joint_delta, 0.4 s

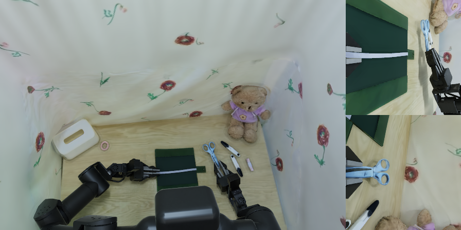R joints 38 -18 6 -108 -8 -7 5, 317 -195 42, 90 29 -33, 31 -95 0, 17. L joints -17 52 -59 -87 23 -15 -43, 302 96 21, 2 -88 -47, -100 -2 1, 9. Camera 9 30 1366, 40 -2 -92, -5 -100 0

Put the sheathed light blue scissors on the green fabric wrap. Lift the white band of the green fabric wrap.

R529520609473583493425483 L479471517529517529521491
